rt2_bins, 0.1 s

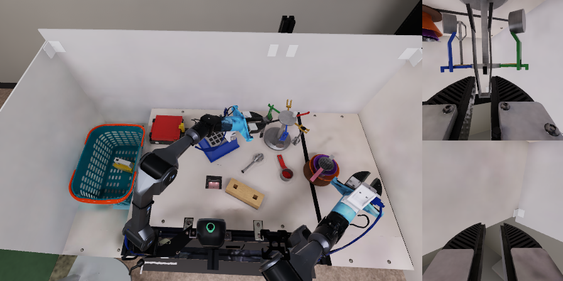R 194 -489 376, 70 -71 1, 71 70 -6, 20. L 435 -148 346, 34 -88 -33, 94 35 3, 20. Camera -89 29 1077, 50 3 -86, 4 -100 -1

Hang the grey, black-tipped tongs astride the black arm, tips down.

0 128 128 128 128 128 128 200 129 127 128 128 128 128 254
